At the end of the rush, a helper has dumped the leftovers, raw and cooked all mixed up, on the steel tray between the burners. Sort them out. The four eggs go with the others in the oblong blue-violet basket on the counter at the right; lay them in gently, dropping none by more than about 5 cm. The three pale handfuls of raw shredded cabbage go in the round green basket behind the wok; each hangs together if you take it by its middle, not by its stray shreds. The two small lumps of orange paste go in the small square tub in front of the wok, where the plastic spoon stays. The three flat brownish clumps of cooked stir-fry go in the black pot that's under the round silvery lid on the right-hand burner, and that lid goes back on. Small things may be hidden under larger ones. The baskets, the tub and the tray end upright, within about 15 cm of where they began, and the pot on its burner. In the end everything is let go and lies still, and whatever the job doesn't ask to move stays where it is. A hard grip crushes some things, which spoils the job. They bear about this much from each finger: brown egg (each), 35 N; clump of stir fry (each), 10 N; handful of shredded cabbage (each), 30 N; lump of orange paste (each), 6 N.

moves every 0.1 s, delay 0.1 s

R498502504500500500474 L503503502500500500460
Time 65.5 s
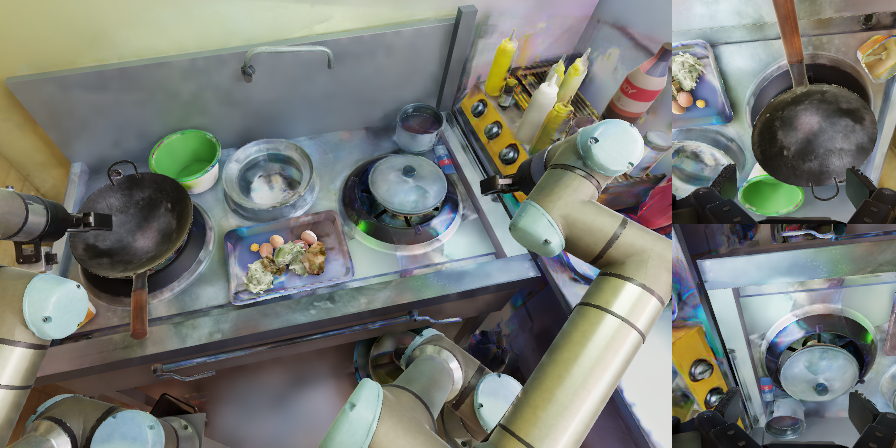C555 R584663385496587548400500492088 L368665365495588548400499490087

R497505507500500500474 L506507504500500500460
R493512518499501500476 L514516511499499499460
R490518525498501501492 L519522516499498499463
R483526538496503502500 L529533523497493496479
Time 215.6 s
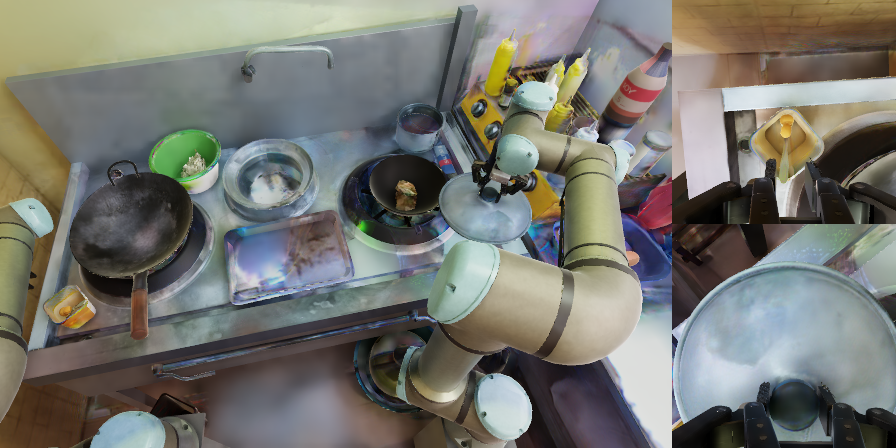C555 R590709422500600499410500544041 L305716361500600500489500599026

R444500555500494500490
R444500555500495500490
R444503555500496500490
R445505554
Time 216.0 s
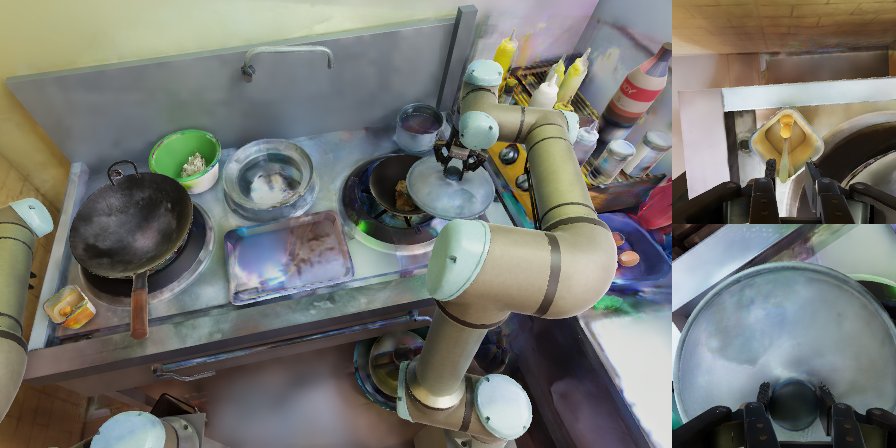C555 R570709441500600499407500537041 L305716361500600500489500599026

R448516550
R453524546
R466536533
R477540523
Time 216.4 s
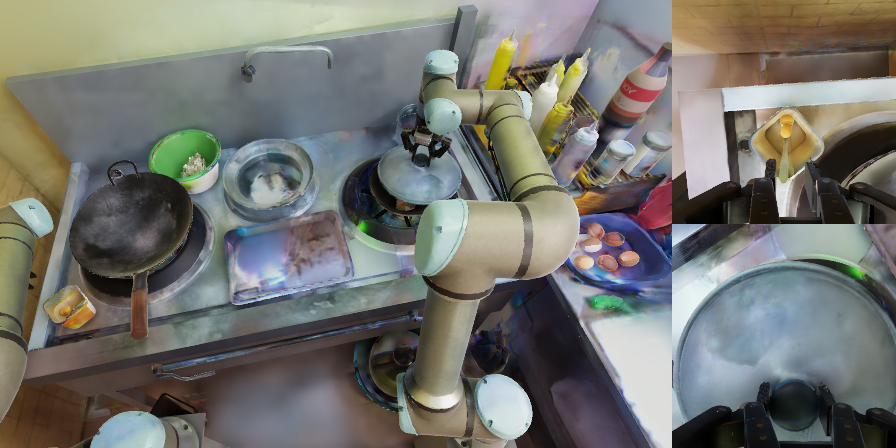C555 R552716457500600499407500537041 L305716361500600500489500599026

R490537510
R495529505
R499520501
R500517500
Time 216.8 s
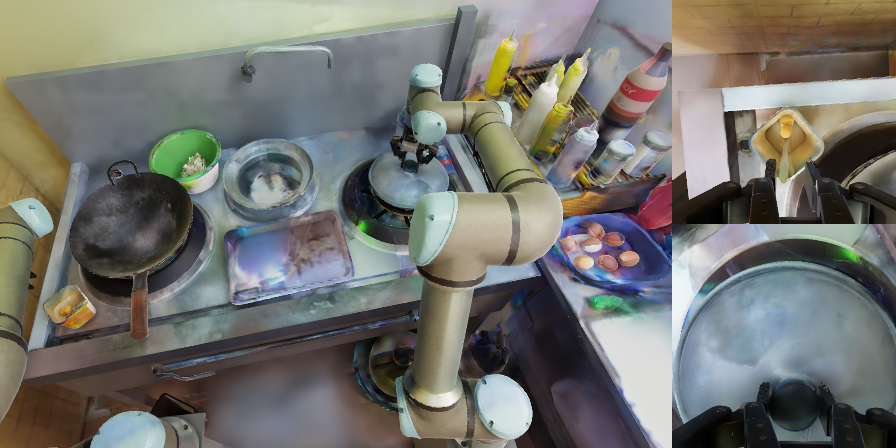C555 R550728459500600499407500537041 L305716361500600500489500599026

R500513500
R500512501
R499507501
R499504501
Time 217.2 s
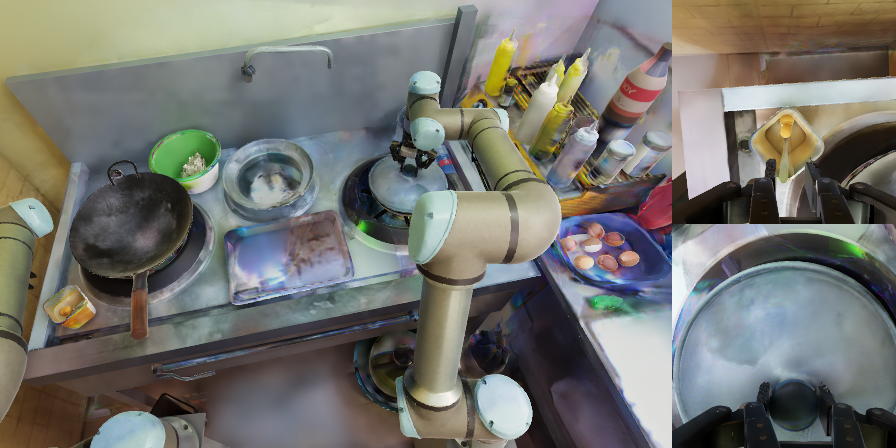C555 R550732459500600499407500537041 L305716361500600500489500599026

hold
hold
R500500501500499500520
R500500501500499500520
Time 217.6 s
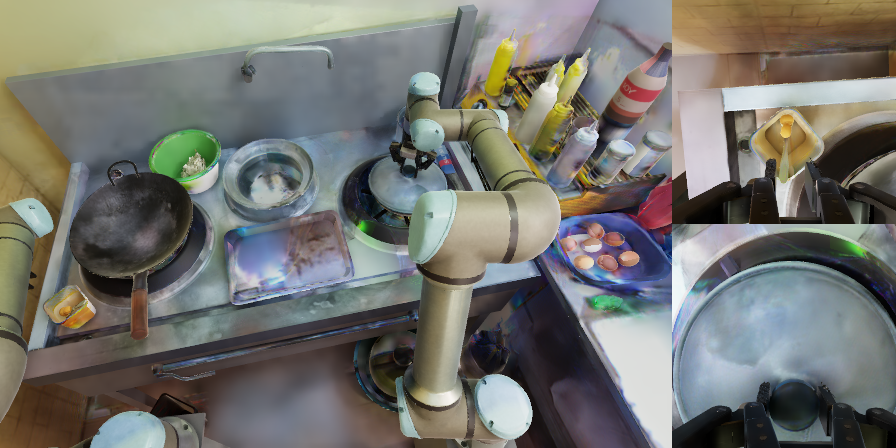C555 R550732459500600499407500536041 L305716361500600500489500599026

R500500501500499500520
R500500500500500500510
R500496500
R500491500
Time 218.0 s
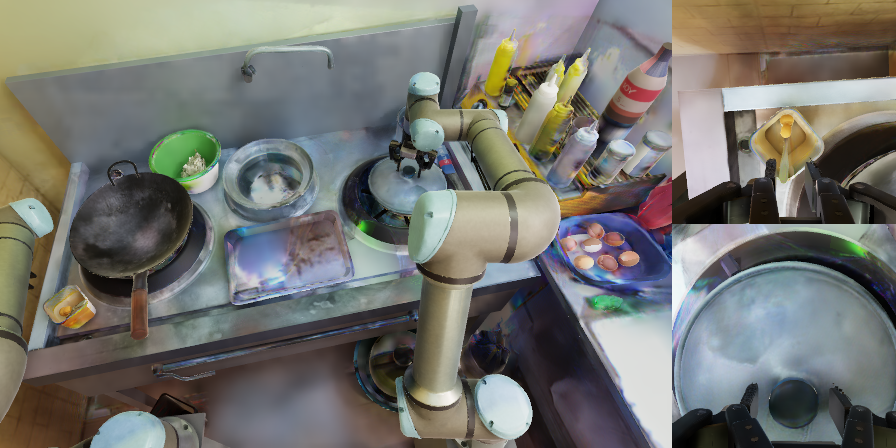C555 R550732459500600499407500536061 L305716361500600500489500599026

R500479500
R500469500
R500457500
R500451500
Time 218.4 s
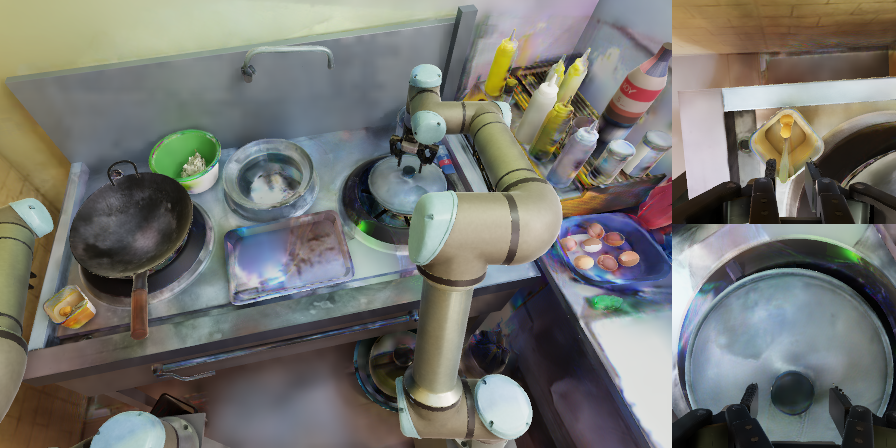C555 R550723459500600499407500536061 L305716361500600500489500599026

R500453500
R500459500
R500472500
R500480500
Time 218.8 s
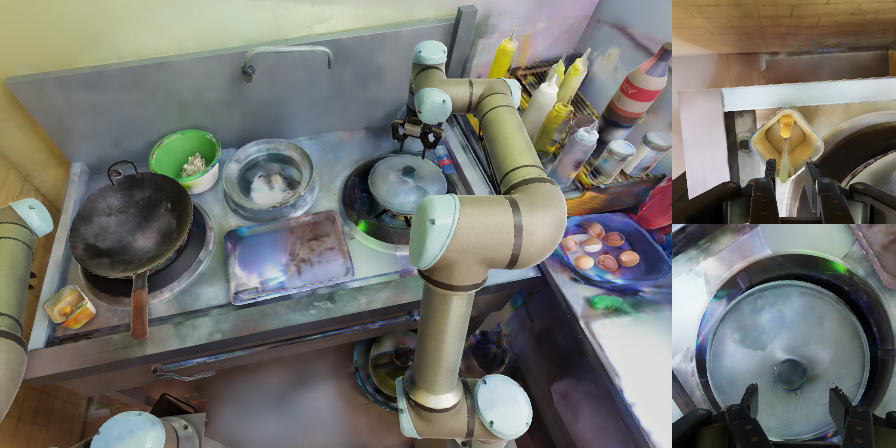C555 R550708459500600499407500536061 L305716361500600500489500599026

R500491500
R500494500
R500497500
R500498500
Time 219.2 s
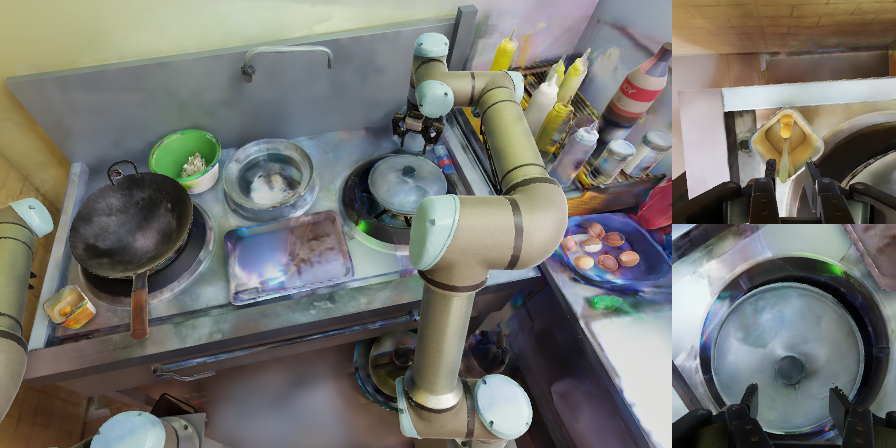C555 R550707459500600499407500536061 L305716361500600500489500599026

hold
hold
hold
hold
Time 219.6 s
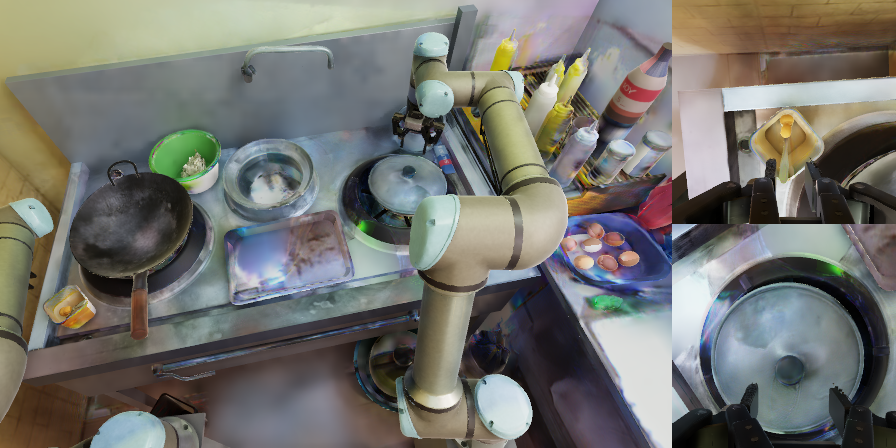C555 R550706459500600499407500536061 L305716361500600500489500599026

hold
hold
hold
hold
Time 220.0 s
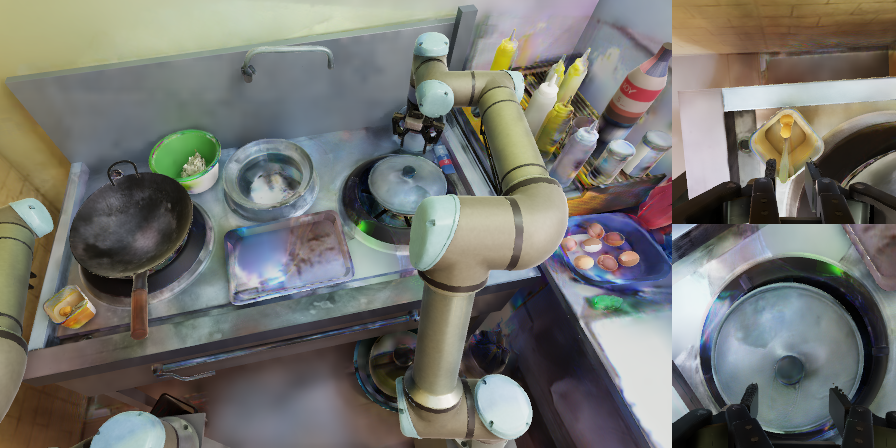C555 R550706459500600499407500536061 L305716361500600500489500599026

hold
hold
hold
hold
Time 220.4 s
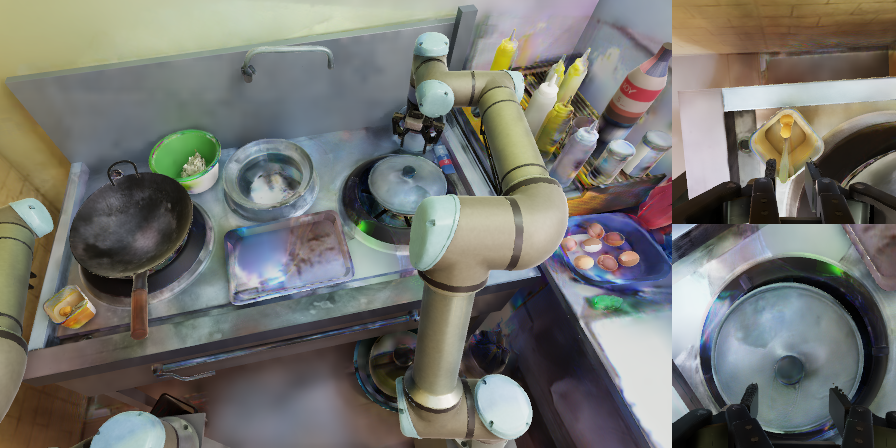C555 R550706459500600499407500536061 L305716361500600500489500599026

done
